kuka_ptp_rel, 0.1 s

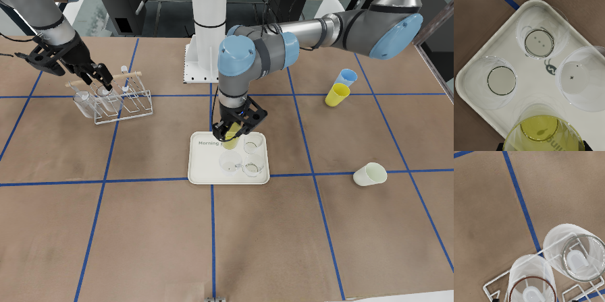R joints 37 -95 134 -91 114 82, 316 -380 189, 0 0 -100, -36 -93 0, 75. L joints -34 -139 -89 -82 -111 -106, 474 62 129, 2 2 -100, 67 -74 0, 75. Camera 807 4 704, -41 7 -91, 6 100 5

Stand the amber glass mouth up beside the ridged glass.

R: PTP_REL {A1 -0.26, A2 -0.01, A3 -0.41, A4 0.50, A5 -0.16, A6 0.22}
R: GRIP(74.3)
L: PTP_REL {A1 0.11, A2 0.06, A3 0.37, A4 -0.45, A5 0.07, A6 -0.09}
L: GRIP(34.6)
